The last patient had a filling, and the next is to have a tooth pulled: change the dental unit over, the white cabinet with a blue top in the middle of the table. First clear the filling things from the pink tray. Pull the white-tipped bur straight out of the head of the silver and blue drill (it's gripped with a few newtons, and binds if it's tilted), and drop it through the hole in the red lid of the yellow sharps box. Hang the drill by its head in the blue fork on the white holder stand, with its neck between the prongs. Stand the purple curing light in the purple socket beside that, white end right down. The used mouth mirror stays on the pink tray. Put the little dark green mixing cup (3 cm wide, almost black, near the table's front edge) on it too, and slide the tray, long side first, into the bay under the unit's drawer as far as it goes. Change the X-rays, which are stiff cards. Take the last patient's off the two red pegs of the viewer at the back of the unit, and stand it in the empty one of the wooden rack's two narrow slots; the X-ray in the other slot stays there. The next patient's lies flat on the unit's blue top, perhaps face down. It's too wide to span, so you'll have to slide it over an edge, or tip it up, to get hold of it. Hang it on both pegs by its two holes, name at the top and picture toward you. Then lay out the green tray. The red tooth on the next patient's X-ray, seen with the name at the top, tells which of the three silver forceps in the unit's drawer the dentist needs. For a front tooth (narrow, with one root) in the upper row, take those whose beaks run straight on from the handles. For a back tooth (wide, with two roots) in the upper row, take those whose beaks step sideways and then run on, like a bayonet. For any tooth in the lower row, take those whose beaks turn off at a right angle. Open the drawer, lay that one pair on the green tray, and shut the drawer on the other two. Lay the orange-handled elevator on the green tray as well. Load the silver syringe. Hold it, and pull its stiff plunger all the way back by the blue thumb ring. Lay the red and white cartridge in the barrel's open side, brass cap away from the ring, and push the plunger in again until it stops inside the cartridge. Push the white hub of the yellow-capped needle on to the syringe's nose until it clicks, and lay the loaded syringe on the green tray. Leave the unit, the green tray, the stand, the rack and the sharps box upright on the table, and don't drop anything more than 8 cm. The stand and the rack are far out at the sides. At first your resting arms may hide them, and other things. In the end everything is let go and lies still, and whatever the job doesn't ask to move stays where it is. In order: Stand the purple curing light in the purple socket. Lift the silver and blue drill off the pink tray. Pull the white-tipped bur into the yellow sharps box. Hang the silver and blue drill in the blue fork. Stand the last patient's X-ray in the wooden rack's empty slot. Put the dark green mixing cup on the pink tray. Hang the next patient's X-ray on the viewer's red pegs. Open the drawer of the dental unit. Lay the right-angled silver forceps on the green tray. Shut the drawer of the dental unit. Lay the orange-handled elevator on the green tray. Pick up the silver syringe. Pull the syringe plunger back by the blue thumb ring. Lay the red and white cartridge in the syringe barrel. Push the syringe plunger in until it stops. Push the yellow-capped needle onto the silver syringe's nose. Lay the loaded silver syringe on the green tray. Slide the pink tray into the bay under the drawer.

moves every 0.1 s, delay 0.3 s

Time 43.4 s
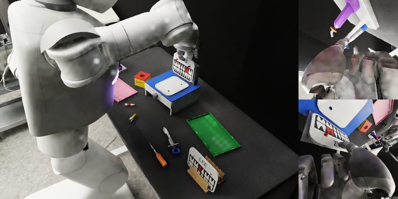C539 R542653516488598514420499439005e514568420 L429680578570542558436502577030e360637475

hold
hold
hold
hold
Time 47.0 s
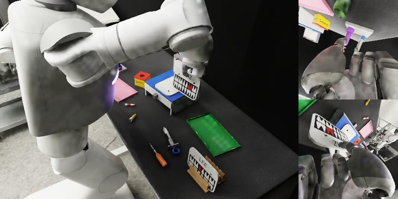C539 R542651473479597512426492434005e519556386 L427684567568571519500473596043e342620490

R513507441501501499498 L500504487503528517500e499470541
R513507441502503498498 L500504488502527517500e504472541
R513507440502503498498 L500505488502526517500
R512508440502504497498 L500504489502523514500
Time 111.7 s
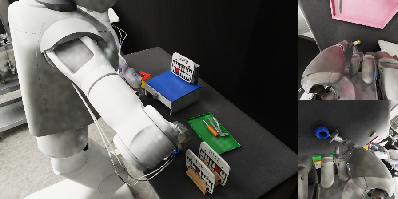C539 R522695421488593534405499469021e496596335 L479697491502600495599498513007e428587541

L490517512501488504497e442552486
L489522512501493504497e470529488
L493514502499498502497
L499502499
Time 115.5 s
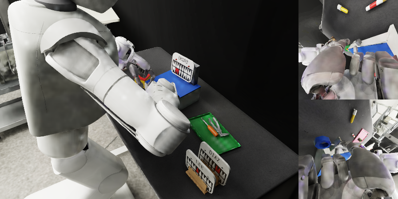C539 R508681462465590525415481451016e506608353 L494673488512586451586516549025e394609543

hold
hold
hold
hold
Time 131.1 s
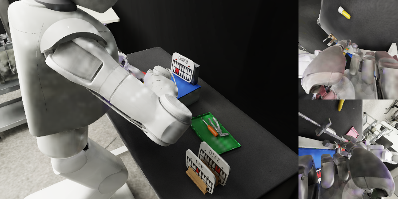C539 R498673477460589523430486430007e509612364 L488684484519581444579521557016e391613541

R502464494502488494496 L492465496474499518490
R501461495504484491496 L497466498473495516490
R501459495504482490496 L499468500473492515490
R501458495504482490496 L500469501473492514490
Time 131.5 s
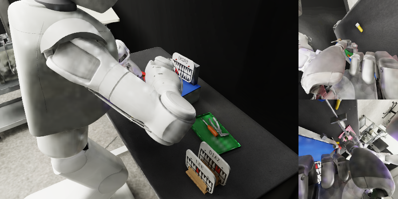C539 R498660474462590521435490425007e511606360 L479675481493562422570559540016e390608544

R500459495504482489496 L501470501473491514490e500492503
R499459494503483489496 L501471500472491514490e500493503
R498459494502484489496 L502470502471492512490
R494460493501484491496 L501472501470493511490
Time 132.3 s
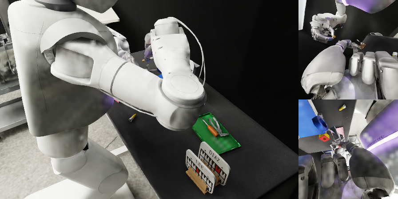C539 R496626469479597513481509402007e515591358 L480649482504481402535592483016e388605545

R485472518505486487496 L501474500468496508490e506501500
R485480523507487491496 L503473501469496505490
R487485524509488495496 L501474500469497505490
R496501517505493498496 L500478500473499504490
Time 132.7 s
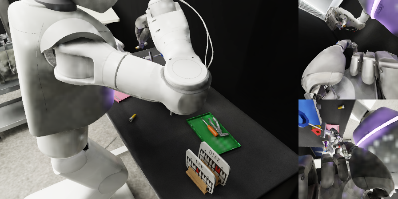C539 R489609470488599511507512401007e519584364 L480636482519434427524575439016e388607544

R504515511 L500482500478500502490
R505515507e501498503 L500487500484500501490
R503512505e500495501 L500492499489500501490
R503505503 L500496499494500501490
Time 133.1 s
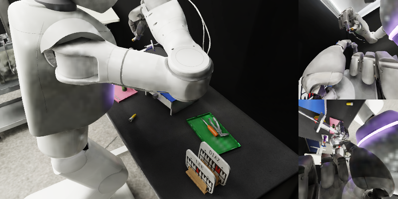C539 R485607479492598518521520404007e521582373 L481625483526411462523544413016e390610543

hold
hold
hold
R503507502499497501496
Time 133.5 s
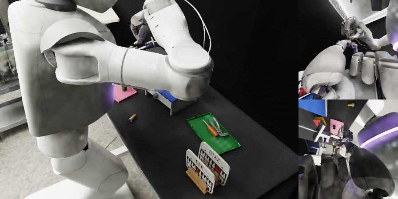C539 R487611480492598518521519404007e521581374 L481623483528407475523532408016e391612542

R505514504496493503496
R503513504497495502496
R502510504
R500507502e500492501
R497503500e500489500
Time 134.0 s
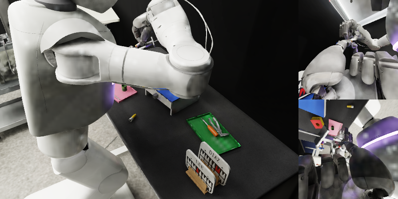C539 R488614481489598515526517405007e522582376 L481623482528407475523531408016e391612542

R500501501500499503496
R501503501499498507496
R501504501498498506496
R501504502498498505496
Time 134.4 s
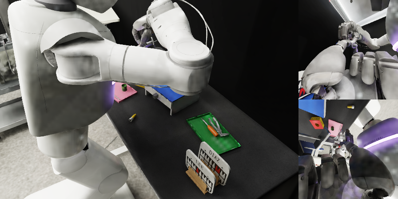C539 R488617482488598514527517405007e522580377 L481623482528407475523531408016e391612542

R500502501499499503496e500494502
Re500493500
hold
hold
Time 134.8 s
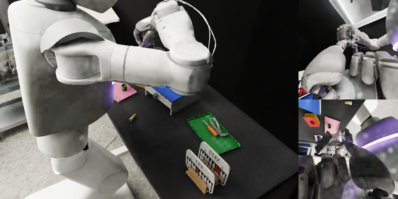C539 R489618483479597511528517406007e522581379 L481623483528407475523531408016e391612542

hold
R500500500500500500515
R500500500500500500515
R500500500500500500508
hold
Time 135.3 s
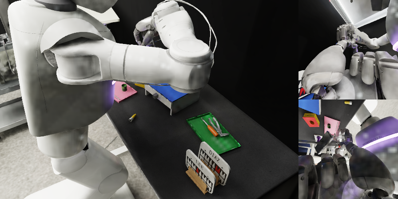C539 R489618483479597511528517406007e522580379 L481623483528407475523531408016e391612542

hold
hold
hold
hold
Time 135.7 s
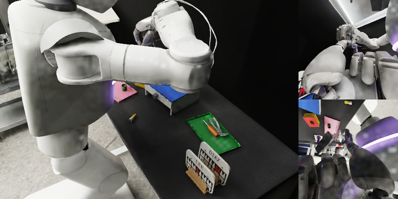C539 R489618483479597511528517406016e522579379 L481622482528407475523531408016e391612542

hold
R498493497
R495486495
R496485495
R497487495
R499494497
Re500493498
Re500493499
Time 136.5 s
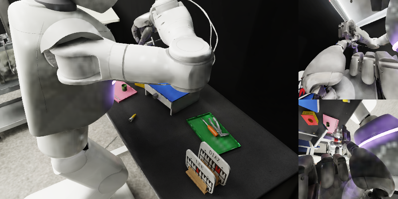C539 R487614481479597511528517406016e522578377 L481622482528407475523531408016e391612542

hold
hold
hold
hold
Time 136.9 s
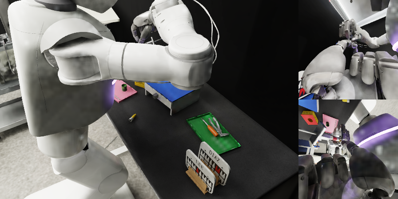C539 R486612480479597511528517406016e522576377 L481622482528407475523531408016e391612542

hold
R512496502503502496491
R523493503505504491491
R537489505508506484500
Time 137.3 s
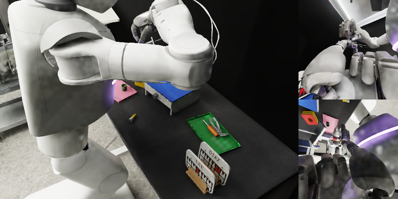C539 R486612480479597511528517406016e522575376 L481622482528407475523531408016e391612542

R547486506510507480500
R549485506511507480500e495483487
R549486507510507481500e495483489
R543489507506505488500
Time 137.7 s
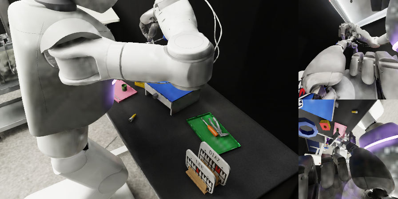C539 R499609482499598522525521406009e521573373 L481622482528407475523531408016e391612542

R535495507502502496500
R519508507
R505517507
R495513503e500494502
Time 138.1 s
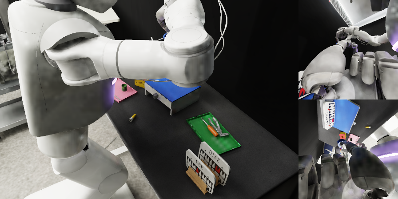C539 R519604485522592532522527406009e520568370 L481622482528407475523531408016e391612542

R489507499e498490498
R489502499
R489503499
R494502500
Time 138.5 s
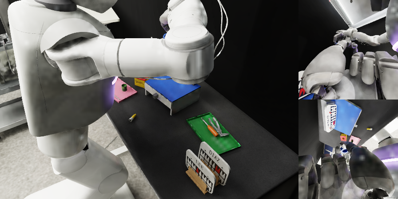C539 R521609487522592532522527406009e520568372 L481622482528407475523531408016e391612542

R498500500
hold
hold
R499500500
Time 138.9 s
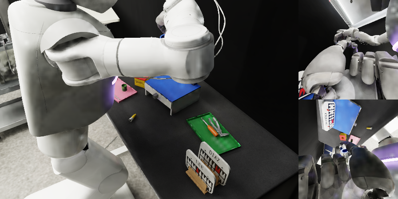C539 R518610487523592532522527406009e520567371 L481622482528407475523531408016e391612542

R498501500
R497501500
R497501499
R500500500
R500500500
hold
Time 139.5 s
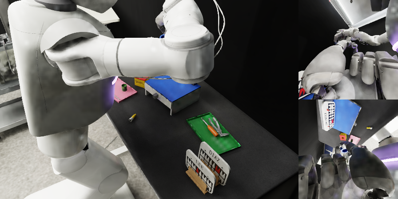C539 R517610486523592532522527406009e520567371 L481623482528407475523531408016e391612542

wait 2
R501493498
R503485496
R485488494500501501518
R466495492501501502518
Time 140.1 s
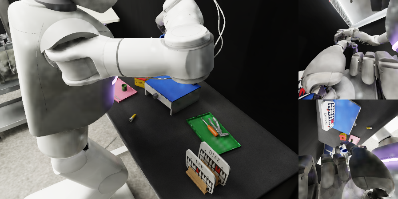C539 R517610486523592532522527406009e520567371 L481623482528407475523531408016e391612542

R462503493500500503509
R462508494499499503500e499495499
R472507495499498502500e499494500
R482504497
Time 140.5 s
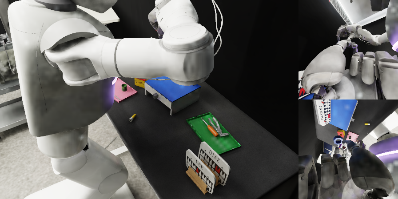C539 R510606484521592532522528406022e519566368 L481623482528407475523531408016e391612542

R491503499
hold
hold
hold
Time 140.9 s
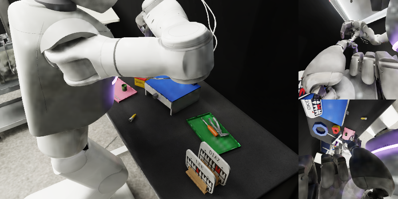C539 R497608482517593532523528407023e519565368 L481623482528407475523531408016e391612542

R502509502
R504518504501499501500
R504518505
R503516506
R501509504
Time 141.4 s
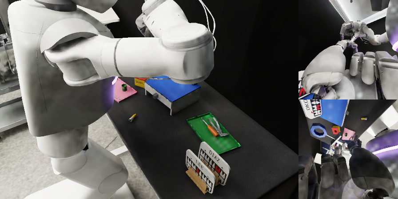C539 R497611482517593532523528407023e519565368 L481623482528407475523531408016e391612542

R500502501
R500500500501500500475
R500500500501500500475
R500500500500500500487
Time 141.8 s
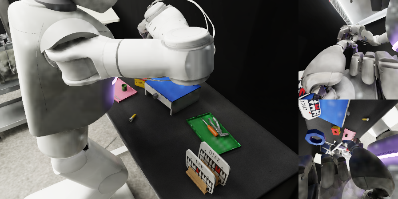C539 R498617484516593532523528407023e520568370 L481623482528407475523531408016e391612542

R500500500500500500487
R500500500500500500487
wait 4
L500500500500500500514
L500500500500500500514
L500500500500500500509
hold
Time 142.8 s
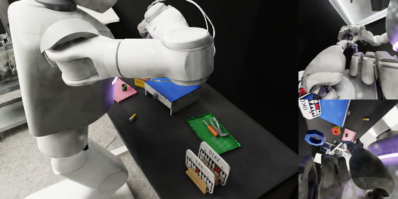C539 R498617484516593533523529407016e520568370 L481623482528407475523531408016e391612542

hold
hold
hold
hold
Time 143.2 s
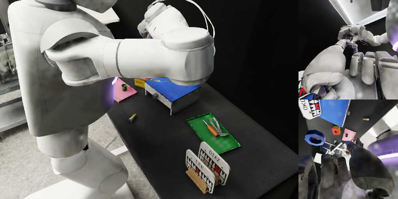C539 R498617484516593533523529407016e520568370 L481623482528407475523531408024e391613541

hold
L501512502501500500500
L503524504
L502527498513502499500
L501526494525504498500
L501529493535506495500
L501532491543508493500
L501533492544509489496
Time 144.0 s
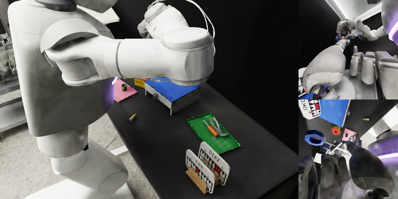C539 R498617484516593533523529407016e520568370 L482632482526412461521545413024e393614541

L500534492543511486500e513483509
L500535491542512483500e517484507
L501533491540514480500
L501533490537517478500
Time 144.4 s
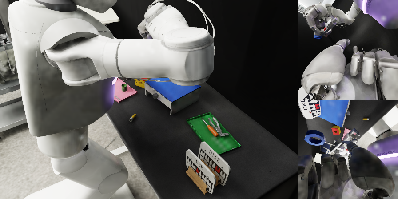C539 R498617484516593533523529407016e520568370 L481645478510445417520583448024e395609544

L501533490536520476500
L500532490533522473500
L499531490530524472500
L499531490527526472500
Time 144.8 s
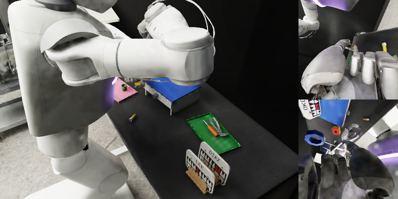C539 R498617484516593533523529407016e520568370 L481663473478515404546589504023e402605545

L499530490524528471500
L498529490521530471500
L498528490519531472500e521497495
L498525491515530475500e520496495
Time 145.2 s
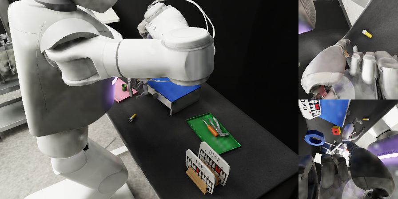C539 R498617484516593533523529407016e520568370 L480678469465568435583555513023e410605544

L498521493512529477500
L498517495509524482500
L498513496506520487500
L499510497504514491500
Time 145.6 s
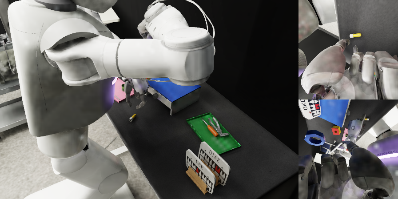C539 R498617484516593533523529407016e520568370 L479690466478593472596517479023e418605542

L499507497503510493500
L499503498501505496500
hold
hold
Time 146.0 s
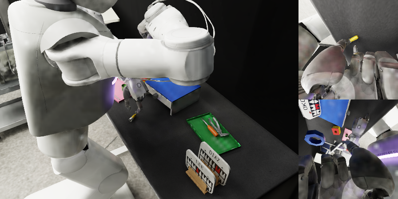C539 R498617484516593533523529407016e520568370 L478695464491598485589502455023e421605540

hold
L500507501
L500514501500501501500
L499514500
L500513500
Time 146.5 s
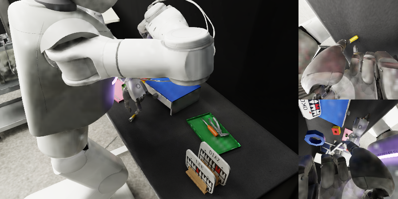C539 R498617484516593533523529407016e520568370 L478696464492599486588500453023e422605540

L500508499
L499502499
hold
hold
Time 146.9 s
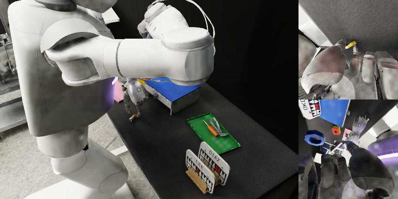C539 R498617484516593533523529407016e520568370 L478702465491599486588501452023e423608538

hold
L500501500
hold
L500501499
L500502499
L500502500
L500502500
hold
L500501500
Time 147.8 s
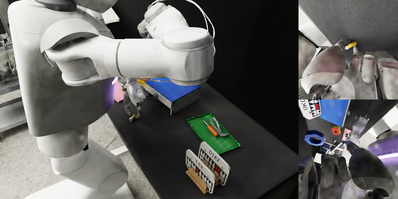C539 R498617484516593533523529407016e520568370 L478703465491599486588501452023e423608537

L500502500
L500502500
L500500500
hold
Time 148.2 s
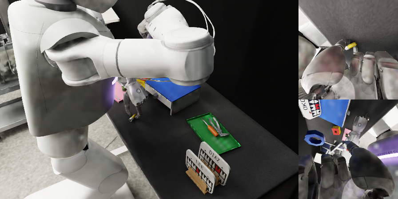C539 R498617484516593533523529407016e520568370 L478703465491599486588501452023e423609537

L500500501
hold
L500500500500500500479
L500500500500500500479
L500500501500500500495
L500500500500500500495
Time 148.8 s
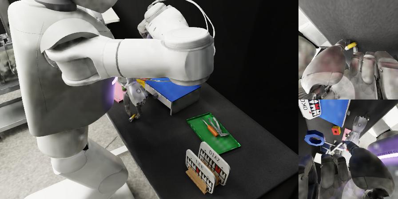C539 R498617484516593533523529407016e520568370 L478703465491599486588501452015e424609537

L500500500500500500495
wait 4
R501507499499502502490 L500488500
R502513498498503504490 L500477500
R503523496496505506490 L498479507495490506495
R504531495495507508490 L494484513490481511495
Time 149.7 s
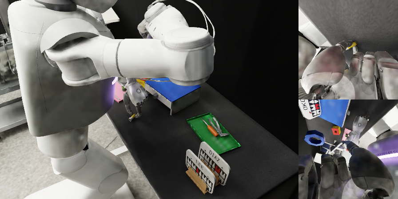C539 R498617484516593533523529407016e520568370 L478703465491599486588501452008e423609537

R505537494494508509490 L492489517487474514495
R505540494494509509490 L491492519486469516495
R505540494494510509490 L490493520487467517495
R505540494494509508490 L491493519488466517495
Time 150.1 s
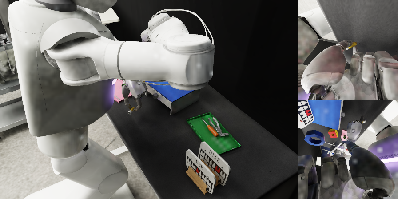C539 R499626483510596527513526404016e520571370 L477694467486596476593505464008e418605541

R505540494494509507490 L491491518491465518495
R504540493494510507490 L491489518493465519495
R504540493494510506490 L492486518497466519495
R505540493494509506490 L492484517501466520495
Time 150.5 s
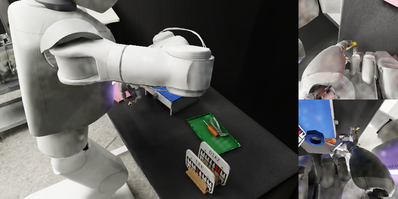C539 R503646480499599516494516401016e521579372 L473690476483582446594530517008e402604545

R504538494495508505490 L493483516504469518495
R504536494495508504490 L494483515506473516495e561426511
R503530495495507503490 L505479516509477511495e577416499
R502524496496506502490 L506481519511478510495e570424487
